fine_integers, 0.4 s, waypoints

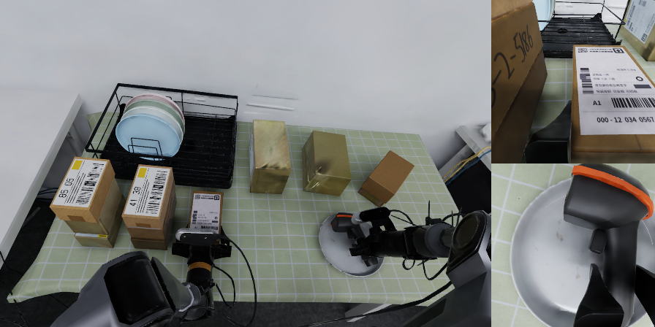R 260 -430 33, 33 3 -94, 17 -99 2, 39. L 336 -4 28, 91 -11 -41, -13 -99 -1, 79. Camera 0 4 765, 60 -16 -79, -12 -99 11
26044,-42955,3329,-30784,-2642,-5353,3920,33644,-402,2814,25777,-1780,16782,7939

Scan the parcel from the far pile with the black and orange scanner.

25647,-42137,3017,-30466,-2682,-5249,0,33548,-410,2299,25892,-1988,16692,3905
